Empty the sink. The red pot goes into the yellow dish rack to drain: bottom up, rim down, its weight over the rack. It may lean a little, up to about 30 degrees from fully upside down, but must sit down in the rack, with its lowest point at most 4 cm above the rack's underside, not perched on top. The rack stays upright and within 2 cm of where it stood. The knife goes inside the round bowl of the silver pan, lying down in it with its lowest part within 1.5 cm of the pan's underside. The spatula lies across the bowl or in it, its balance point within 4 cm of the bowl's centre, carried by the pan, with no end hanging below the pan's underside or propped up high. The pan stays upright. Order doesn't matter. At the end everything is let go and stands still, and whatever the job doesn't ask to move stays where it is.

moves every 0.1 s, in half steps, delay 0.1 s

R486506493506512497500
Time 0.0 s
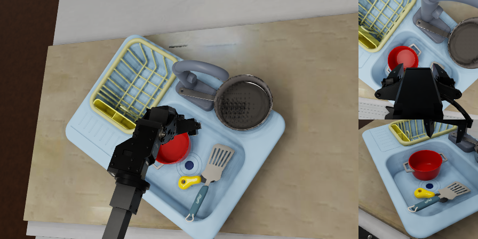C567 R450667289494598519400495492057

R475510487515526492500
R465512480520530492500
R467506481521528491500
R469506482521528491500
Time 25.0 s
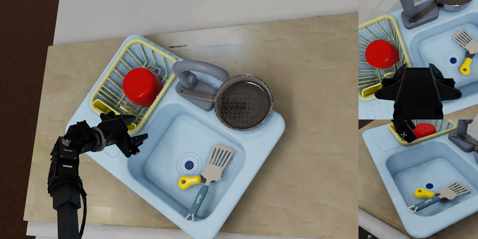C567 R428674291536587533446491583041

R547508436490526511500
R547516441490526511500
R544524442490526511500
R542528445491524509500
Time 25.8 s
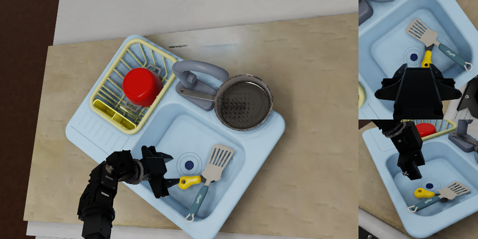C567 R442683272532594512470499595041

R509520487498508504500
R508518489499506502500
R508516489499506502500
R507514490499506502500
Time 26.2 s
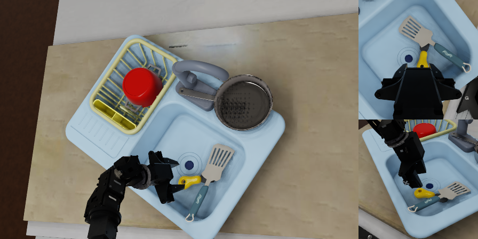C567 R444686270531595510473499596041

R508512493499506502500
R508514489499506502500
R505510494
R505508496
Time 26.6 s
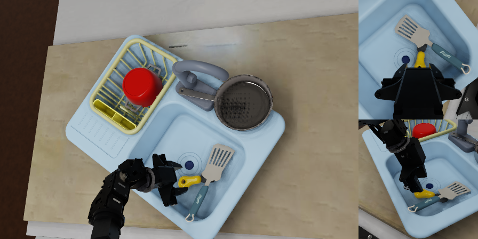C567 R445688268530595509474499597041

R504504497
R504502497
R503502499
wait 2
R504502497
R504502497
hold
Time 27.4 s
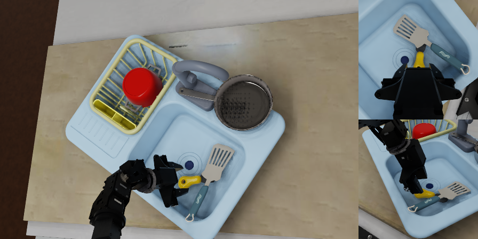C567 R445688268530595509475498597041

hold
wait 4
R504512502
R505522503
R506524501
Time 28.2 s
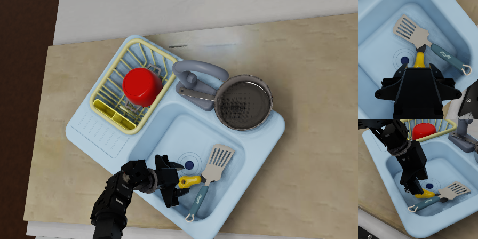C567 R445690268529595510476497597041

R504516500
R503512499
R503514499
R503516499
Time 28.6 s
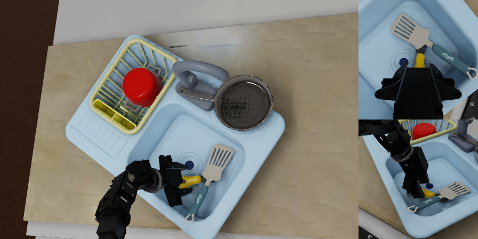C567 R446693269529595510477497597041

R502518496
R503516499
R503512499
R500506500498498499460
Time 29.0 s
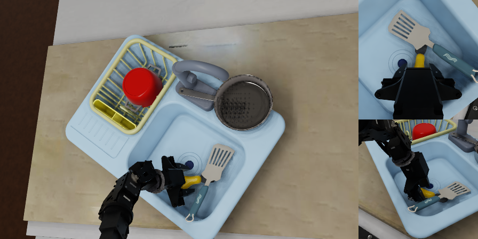C567 R446696269529595509477498597041

R501502498498498499460
R500502500498498499473
R500502500498500499474
R501502498498500499474
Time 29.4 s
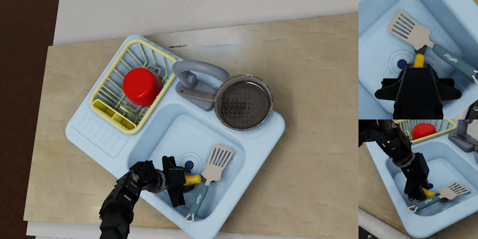C567 R446696269530595509477498597027

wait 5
R476496517
R452488531
R445486537
R463442528499488502490
R484400518501482503490
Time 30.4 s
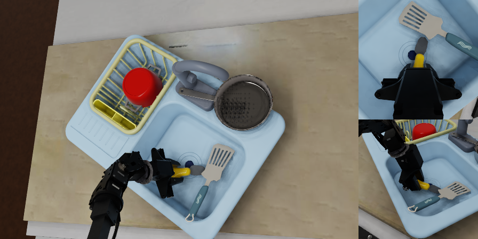C567 R440694273531595507476501597027

R516400526505472503490
R543412534510464503490
R560442536505468503490
R563456540505472503490
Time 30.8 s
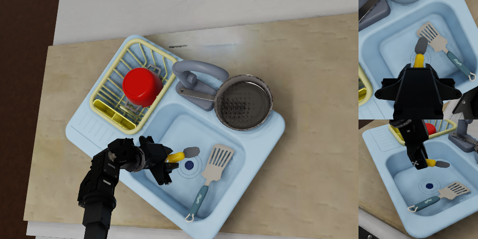C567 R444679278528595512454503589027

R539472529506484501490
R543480525506484501490
R553476532504470502490
R551480527504480502490
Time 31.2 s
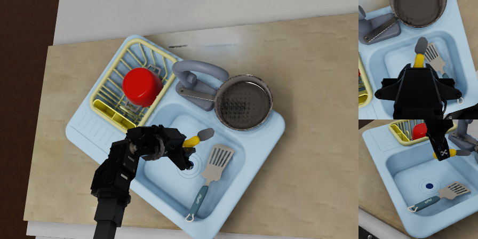C567 R454674283525595517438502578027

R554488526504482500490
R559492531504476500490
R562492528504480502490
R538494518502490501490
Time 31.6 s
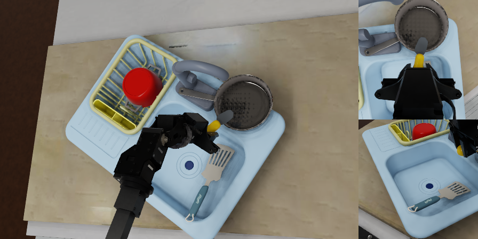C567 R465672288521595521426501567027

R529496522504494500490
R525498526504490500490
R526500527503492499490
R522498523503494499490
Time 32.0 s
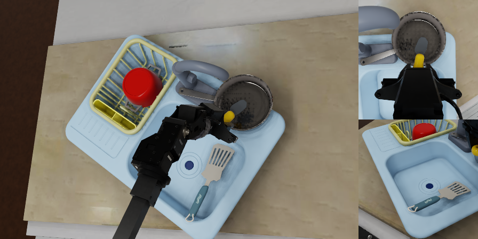C567 R471673292519595523422501562027

R517498520
R514498516504496500490
R512496515504494500490
R513494514
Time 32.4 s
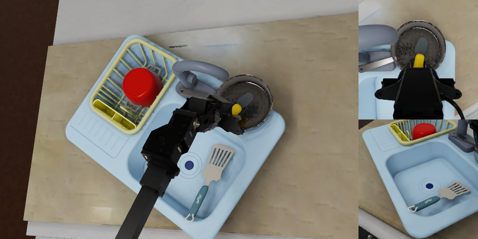C567 R474674295518595523420501560027

R511496513503496499490
R510494514
R506494510
R503494508
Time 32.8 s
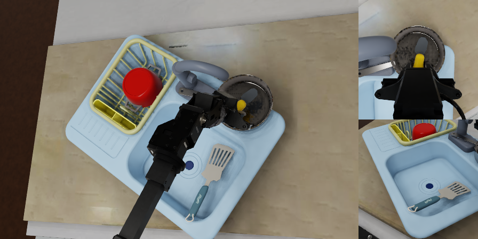C567 R476674297518595524419501559027

R502492505
R500490504
R501490507
R502492505
R500490504
R500492504
R500492504
R500490504
R502492505
R500490504
R499490506
R500492504
R500492504
R502492505
R502492505
R501494503
R501492503
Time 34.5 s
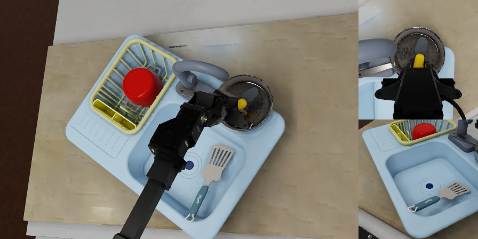C567 R476674297518595524419501559027

R500494504
R501494503
R501492503
R499496502
R500494504
R501494503
R499512502
R499522502
R500520500
R500520500
R501518503
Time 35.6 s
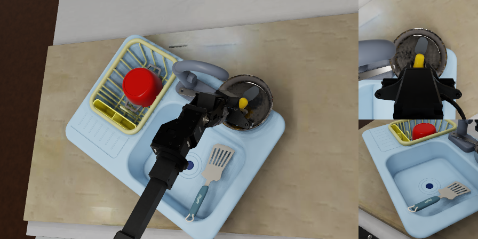C567 R476676298519595526419500558027

R501518503
R500514500
R502510501500498500490
R501512503
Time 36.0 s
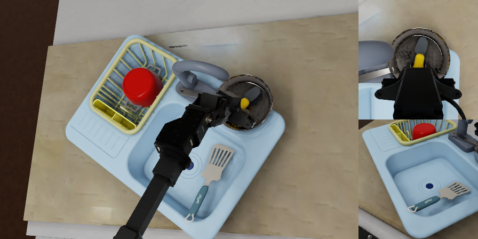C567 R476679299519595526419500558027

R502514501
R499516502
R502508501
hold
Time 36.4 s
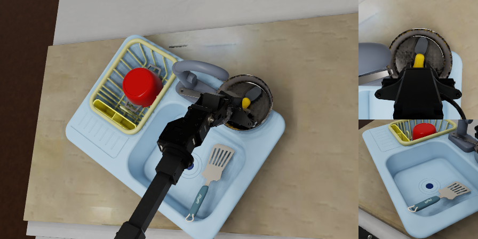C567 R477681300519595526418500558027

hold
hold
R498500499500498500514
R501502498500500500508
R500500500502500501506
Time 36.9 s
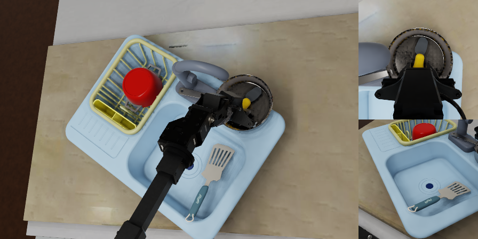C567 R477682300518595526418500557032

hold
hold
hold
R495468493
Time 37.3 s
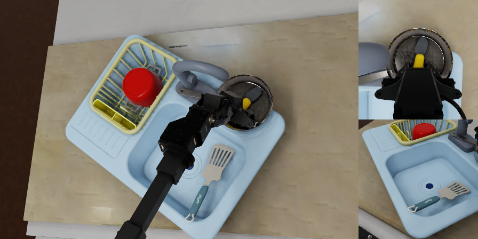C567 R477682300518595526418500557035

R489438487
R477432470
R467436456
R475458471
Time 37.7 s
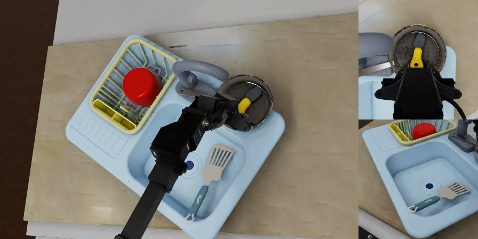C567 R475674295518595526418500558035

R488482489
R494494499
R494496499
R494494499
R494496499
R494496499
R494496499
R494494499
R494496499
R494496499
R494496499
R494496499
R494494499
R496494500
R494496499
R494496499
R496494500
R493494501
R493494501
R496494500
R494496499
R496494500
R496494500
R494496499
R478500473491496504500
R463502449485490508500
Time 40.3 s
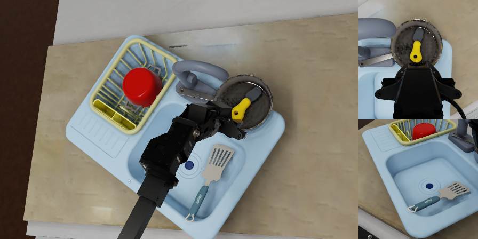C567 R473672292518595525418500557035

R462500448487490507500
R462498447490488506500
R459502440486486509500
R464500447487488507500
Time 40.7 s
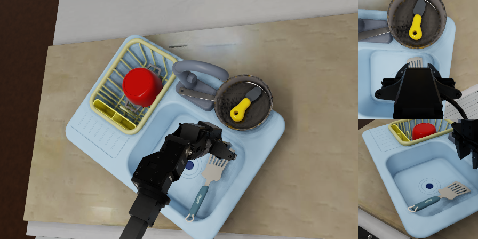C567 R467674281511598516415501552035

R465504450489488508500
R466508448489490508500
R471510451490492506500
R480504469494492503500
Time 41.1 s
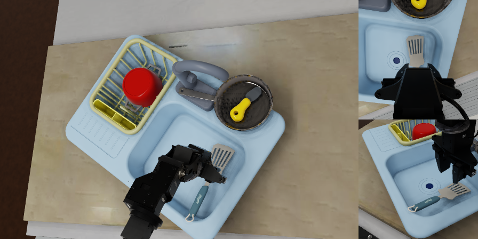C567 R461676270504600508411500546035

R482508479495494502500
R482512482496494503500
R485514481496494503500
R489510487
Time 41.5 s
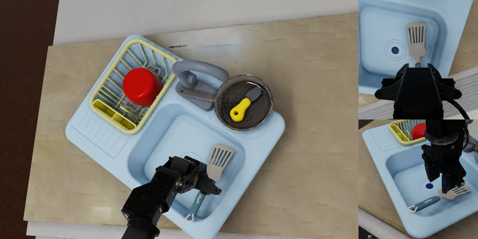C567 R458679265502600503410500543035

R490508488497498501500
R491506491
R490506493500496500500
R490504493500496500500
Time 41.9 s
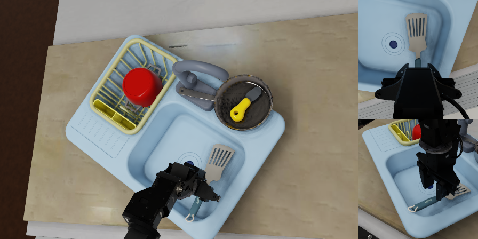C567 R456682262500600500409500542035

R492504494
R495500497
R497496501
R496494503
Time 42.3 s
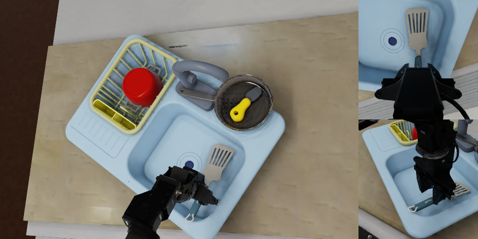C567 R456683261500600498409501542035

R496496503
R496496503
R498494504
R498496504
R496496503
R496494503
R496496503
R497496501
R498494504
R496496503
R498496504
R499496502
R497496501
R496494503
R498494504
R498494504
R499494502
R496496503
R498494504
R498496504
R497496501
R497496501
R499506502
R502516501
R503518499500498500500
R501514498
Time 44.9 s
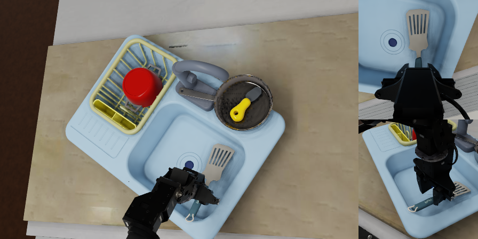C567 R456685261501600501409500541035

R500514500
R501516498
R503514499
R503514499
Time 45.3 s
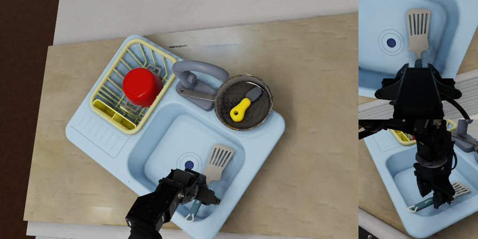C567 R456687261501600501408501540035

R501512498
R500506500500498500465
R500502500500498500465
R500500500500500500479
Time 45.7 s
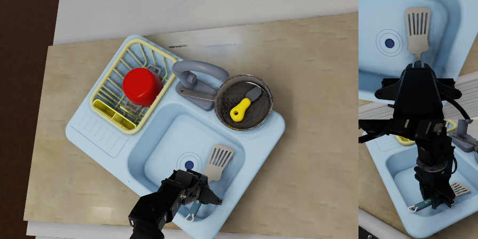C567 R456689261501600501408501539018

R498500499499500502486
R500500500500500500486
R500500500500500500486
hold
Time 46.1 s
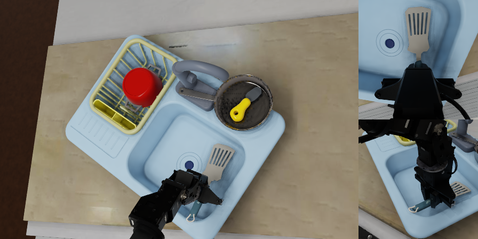C567 R456689261501600501408500539015

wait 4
R496458498512508495490
R494416499524514488490
R499402506532516483490
R506406514534514482490
R520432535528512485490
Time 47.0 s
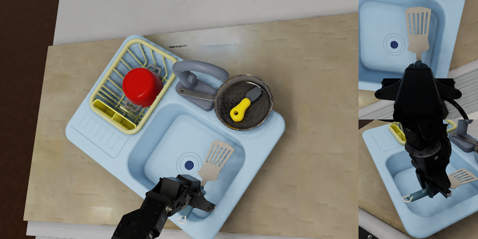C567 R456677261507599514413500549015

R533454553522508489490
R532470551514506491490
R533488553506504497490
R536498561
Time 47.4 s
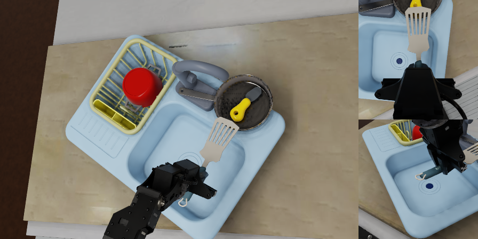C567 R460669269514596526414499552015

R536502564
R536502564
R536502564
R534500561
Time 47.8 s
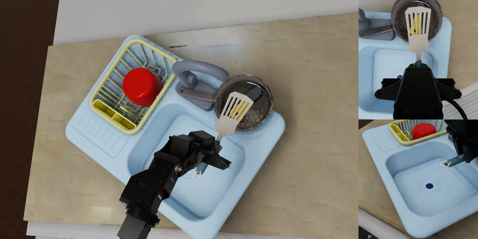C567 R467669281515595526415499553015

R523500539
R518502530
R522500532
R523504530
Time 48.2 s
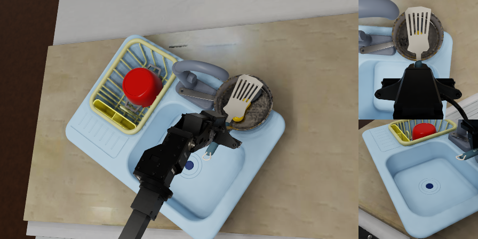C567 R471670289515596525415499553015

R517502524
R513496523
R513498518
R513498518
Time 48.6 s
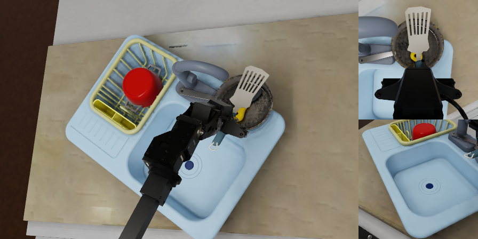C567 R474672293515596525415499553015

R513498518
R511500517
R510496516
R508496511
